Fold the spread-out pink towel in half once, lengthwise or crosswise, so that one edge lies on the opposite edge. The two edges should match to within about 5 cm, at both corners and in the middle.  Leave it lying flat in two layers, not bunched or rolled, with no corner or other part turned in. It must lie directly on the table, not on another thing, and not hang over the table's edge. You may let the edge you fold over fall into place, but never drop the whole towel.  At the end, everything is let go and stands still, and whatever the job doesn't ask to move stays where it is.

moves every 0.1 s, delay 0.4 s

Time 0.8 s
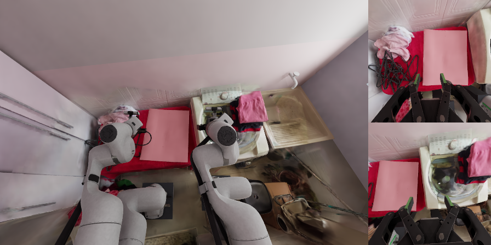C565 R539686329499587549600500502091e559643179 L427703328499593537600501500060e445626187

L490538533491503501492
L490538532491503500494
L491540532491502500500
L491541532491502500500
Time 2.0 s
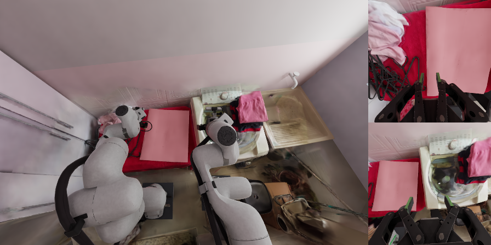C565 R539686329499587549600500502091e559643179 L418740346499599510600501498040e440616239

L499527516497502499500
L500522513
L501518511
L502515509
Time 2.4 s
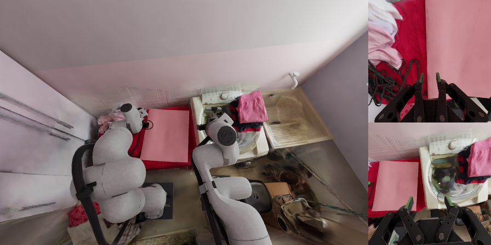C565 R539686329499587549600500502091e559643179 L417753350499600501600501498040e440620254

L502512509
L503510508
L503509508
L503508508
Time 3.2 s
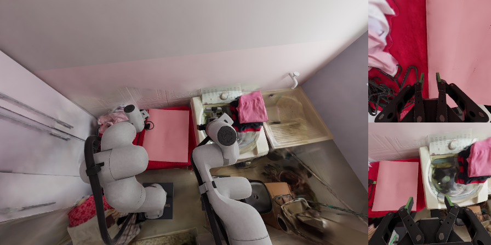C565 R539686329499587549600500502091e559643179 L416764352499600499600501497040e440624264

L504499507
L504498507
L504497506
L504498506
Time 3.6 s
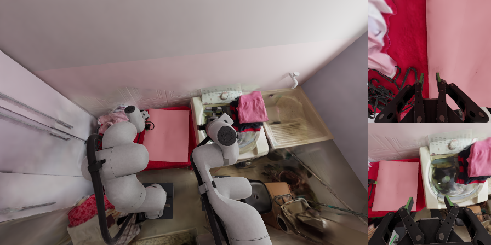C565 R539686329499587549600500502091e559643179 L416766352499600499600501497040e440625266

L503498505
L502499503
L501500502
hold
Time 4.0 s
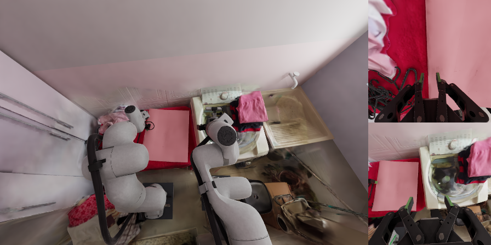C565 R539686329499587549600500502091e559643179 L416765353500600500600500497040e440625266

hold
hold
hold
hold
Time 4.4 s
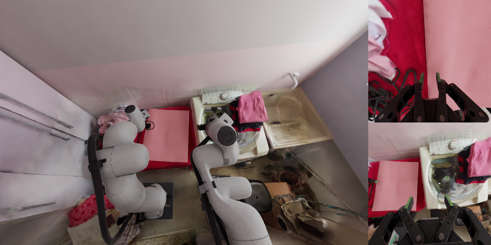C565 R539686329499587549600500502091e559643179 L417765354500600501600500496040e440625266

L499502499499500501500
L498505499
L498507499
L497509499
L497510499
L498510499
L498510500
L499510500
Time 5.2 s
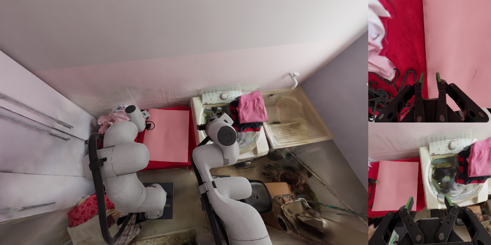C565 R539686329499587549600500502091e559643179 L417767353500600500600500496040e440626267

L499509500
L500509500
L500509500
L500508501
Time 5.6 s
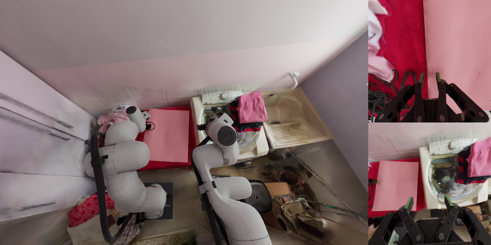C565 R539686329499587549600500502091e559643179 L416770353499600500600501496040e440627269

L500509501
L500511500
L500513500
L500500500
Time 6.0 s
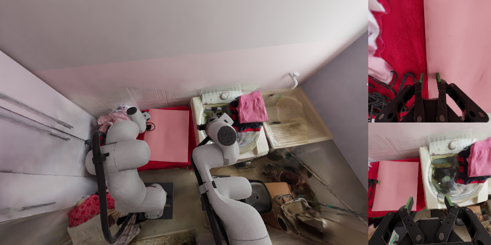C565 R539686329499587549600500502091e559643179 L416772353499600500600501496040e440628271

hold
hold
hold
L500501498500500500460
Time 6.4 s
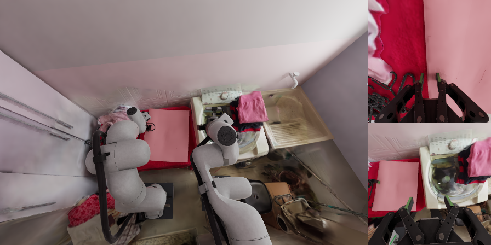C565 R539686329499587549600500502091e559643179 L416772353499600500600501496040e440628271

L500501498500500500460
L500501498500500500463
L499502497499500500473
L501503496499500500483
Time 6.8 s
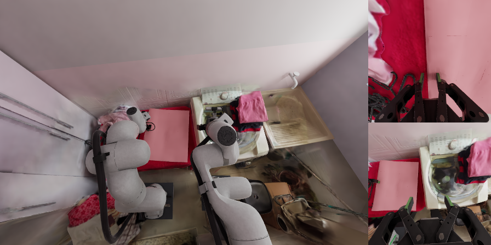C565 R539686329499587549600500502091e559643179 L416772354499600500600501496037e440628271

L502503496499500500491
L501502496499500500491
L501502497499500500491
L501502497
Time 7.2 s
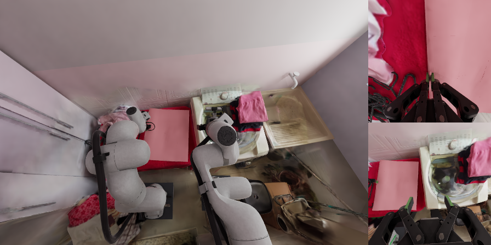C565 R539686329499587549600500502091e559643179 L416772354499600501600501496009e440628271

L501502497
L501501497
L501501497
L502490497
L502479497
L508459496
L513441497
L521427498
L527420499
L536422498
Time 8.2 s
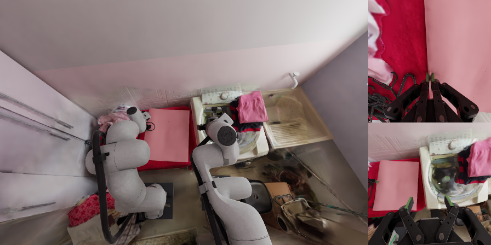C565 R539686329499587549600500502091e559643179 L417771353499600499600501495009e440626269

L541427497
L546436495
L550443495
L542455495
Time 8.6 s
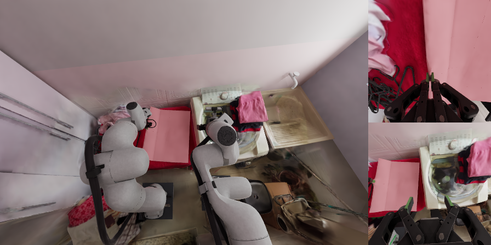C565 R539686329499587549600500502091e559643179 L424754353500600498600500495009e441622259

L532466496
L521475497
L514480498
L510483499
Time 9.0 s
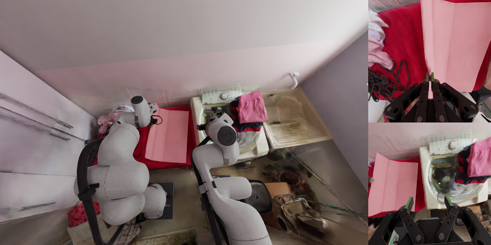C565 R539686329499587549600500502091e559643179 L439739352500600498600500494009e444618249

L509483499
L509482500
L509482500
L509481500
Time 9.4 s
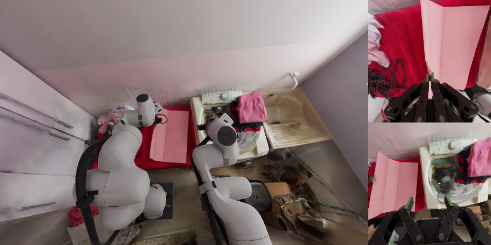C565 R539686329499587549600500502091e559643179 L445736352500600498600500495009e445617246

L507481500
L504482501
L501483501
L500485501
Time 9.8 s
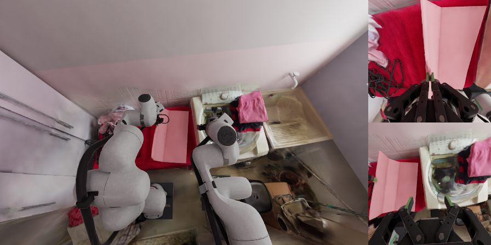C565 R539686329499587549600500502091e559643179 L448735351500600498600500495009e445617245

L500485501
L500485501
L500486501
L499489502
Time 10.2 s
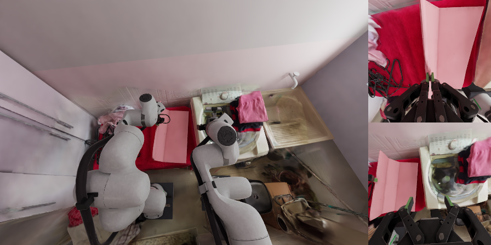C565 R539686329499587549600500502091e559643179 L449735351500600498600500495009e445617244

L498494502
L498499502
L499502502
L500503502
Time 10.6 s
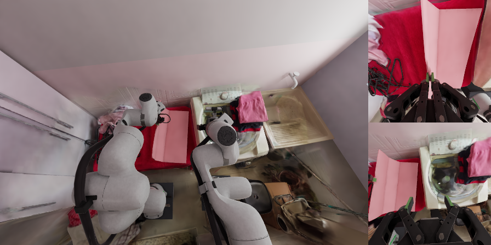C565 R539686329499587549600500502091e559643179 L450731351499600499600501496009e445616243

L501503502
L501503502
L500503502
L500503502
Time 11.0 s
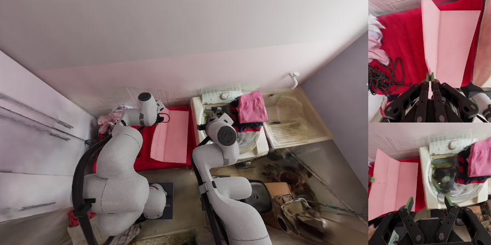C565 R539686329499587549600500502091e559643179 L449730351499600500600501496009e445616242

L500503502
L500502502
L500501502
hold
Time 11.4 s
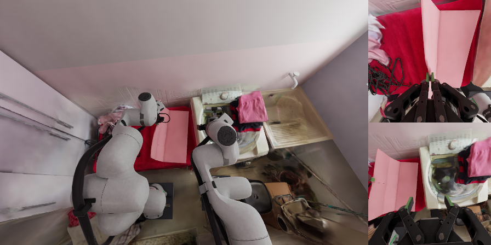C565 R539686329499587549600500502091e559643179 L449731351499600500600501496009e445616242

hold
hold
hold
hold
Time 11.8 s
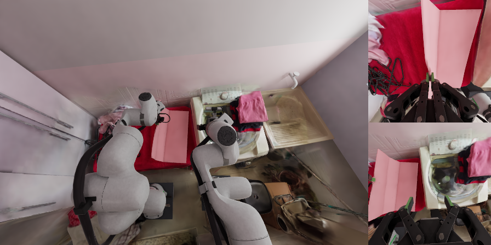C565 R539686329499587549600500502091e559643179 L449731351499600499600501496009e445616242

L514497500501499498492
L528495499501498497492
L543495498501498495492
L553496497501497493492
L556498496501497492492
L543498497501497493492
L541503497501497493492
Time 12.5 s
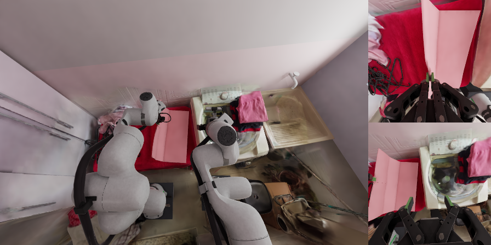C565 R539686329499587549600500502091e559643179 L454731352500600500600500497009e446616243

L542507497500496493492
L547512497500496492492
L539512497500496493492
L539517497500496493492
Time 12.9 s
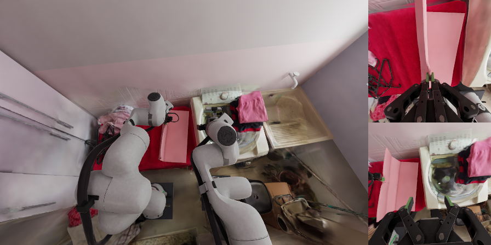C565 R539686329499587549600500502091e559643179 L468730351505600500600495498009e447616243

L539521498500496493492
L542525497500496492492
L534523496500497494492
L533528495499496494492
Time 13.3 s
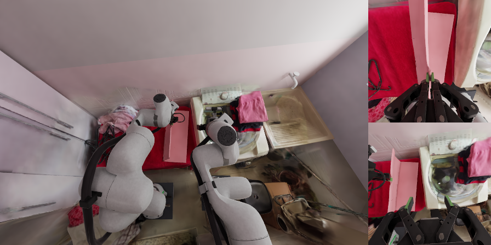C565 R539686329499587549600500502091e559643179 L479733351510600501600490501009e449617245

L532532495499496493492
L534535496499495492492
L527529496500496494492
L525532496500497495492
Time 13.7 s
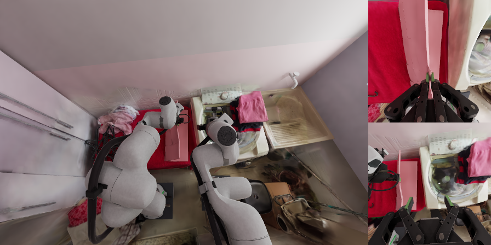C565 R539686329499587549600500502091e559643179 L490738351515599502599485502009e451618249

L525534497500497495492
L526537496500497494492
L522532496500497495492
L516531496500499496492
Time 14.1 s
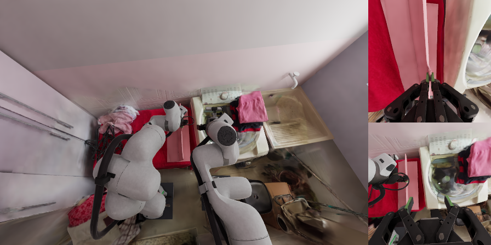C565 R539686329499587549600500502091e559643179 L498747351519598502598481505009e454620255

L511529496
L506530496
L504528498
L505522499
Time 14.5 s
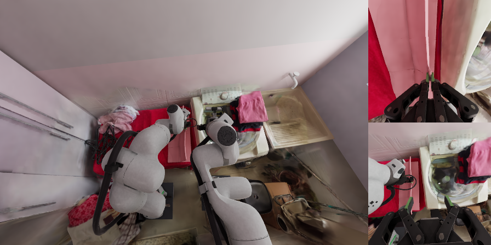C565 R539686329499587549600500502091e559643179 L506756351523597503597477508009e457623261

L506516500
L506512500
L506510500
L505510500
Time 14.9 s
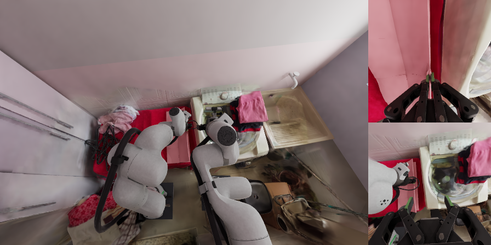C565 R539686329499587549600500502091e559643179 L507764350523597502597477509009e459625265

L505510500
L505508500
L504505500
L504503500
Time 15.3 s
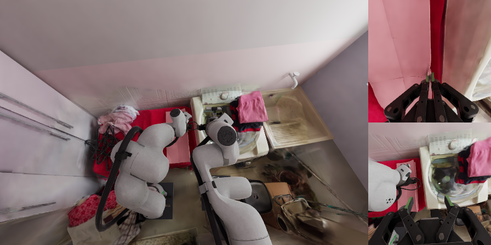C565 R539686329499587549600500502091e559643179 L508767350523597502597477509009e460627267

L503501500
L503500500
L502500500
hold
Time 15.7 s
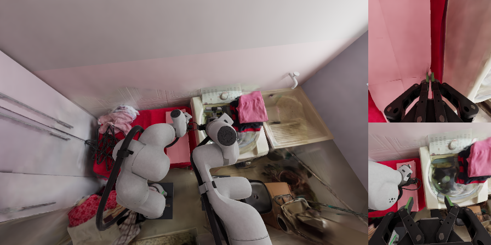C565 R539686329499587549600500502091e559643179 L508769350523597502597477509009e460628269

hold
L500500499500500500527
L499500499500500500527
L499500499500499500525
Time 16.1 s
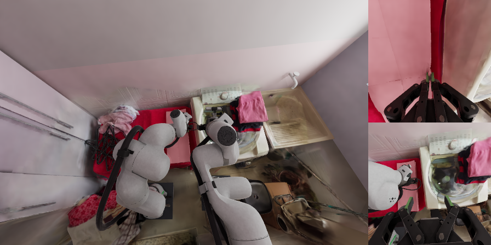C565 R539686329499587549600500502091e559643179 L509769350524597502597475508009e461628269

L499500499500499500516
L499500499500500500507
hold
L498500499
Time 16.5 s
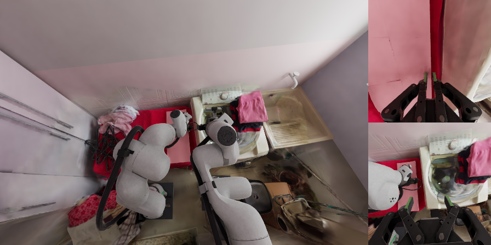C565 R539686329499587549600500502091e559643179 L509769350525597502597475508029e461628269

L498500499
hold
hold
hold
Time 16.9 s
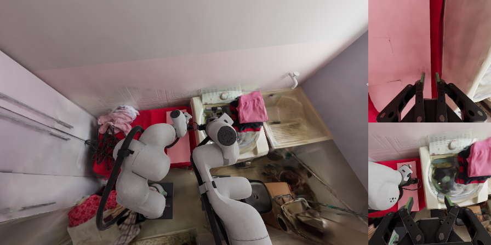C565 R539686329499587549600500502091e559643179 L509769350525597503596475508035e461628269

hold
L499488500
L499476500
L495458499
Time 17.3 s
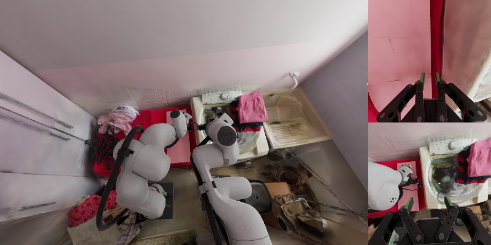C565 R539686329499587549600500502091e559643179 L509769350525597502597475508035e461628269

L490442498
L481432496
L474428495
L466431493498499503500
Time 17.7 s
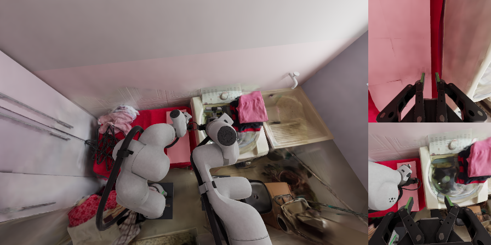C565 R539686329499587549600500502091e559643179 L509766351525597504596474508035e459627266

L462435492498498503500
L458440491498498503500
L456443491498498503500
L466460491498498503500
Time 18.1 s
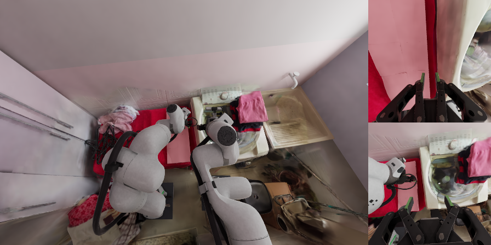C565 R539686329499587549600500502091e559643179 L505748352527596504596473506035e455621257

L478476491498499503500
L489490491498500503500
L494498491498500503500
L495500493498500503500
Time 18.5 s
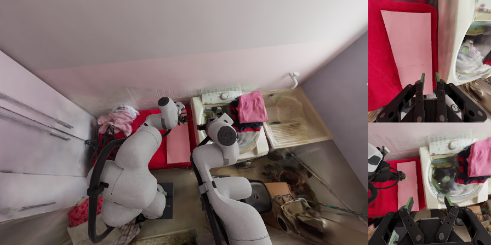C565 R539686329499587549600500502091e559643179 L494731353527596504596473508035e451618247

L495499494498500503500
L496498495
L497497497
L499496498
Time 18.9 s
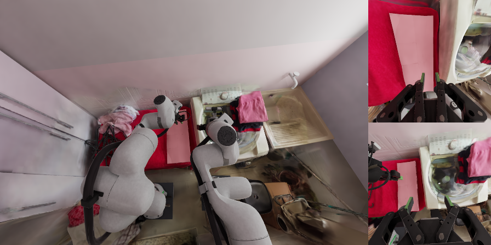C565 R539686329499587549600500502091e559643179 L492729352526596504596473508035e450617243

L500497499
L501498500
hold
hold
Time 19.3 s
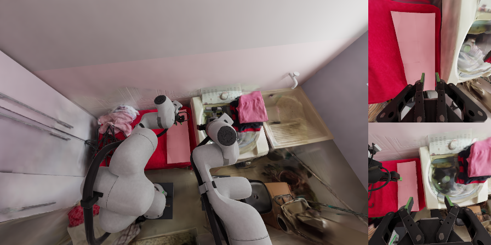C565 R539686329499587549600500502091e559643179 L491729350524597503597476508035e449617243

hold
hold
hold
hold
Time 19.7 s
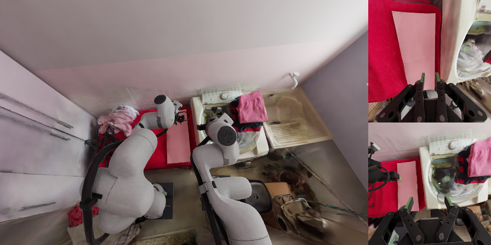C565 R539686329499587549600500502091e559643179 L491729350524597503597476509035e449616242

hold
hold
hold
hold
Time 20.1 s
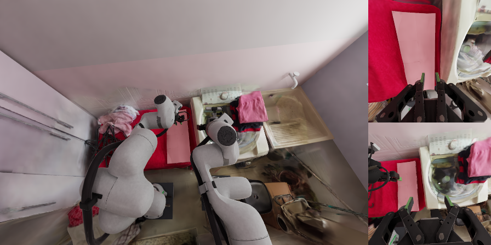C565 R539686329499587549600500502091e559643179 L491729350524597503597476509035e449616242

hold
hold
hold
hold
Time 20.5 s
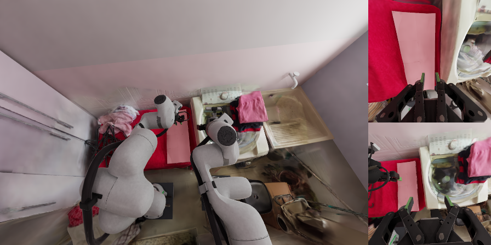C565 R539686329499587549600500502091e559643179 L491729350524597503597476509035e449616242

done
